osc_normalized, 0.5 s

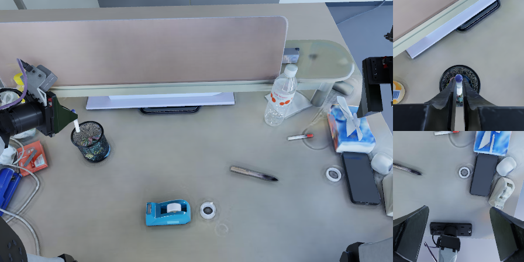R 276 -353 297, 45 2 -89, 1 -100 -2, 87. L 376 336 192, 70 -58 -42, -63 -78 2, 8. Camera -78 43 762, 56 -2 -82, -4 -100 0

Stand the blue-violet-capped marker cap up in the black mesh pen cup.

[0.000, 0.000, 0.000, 0.000, 0.000, 0.000, -1.00, 0.093, -0.072, -0.282, 0.000, -0.001, 0.003, 1.00]
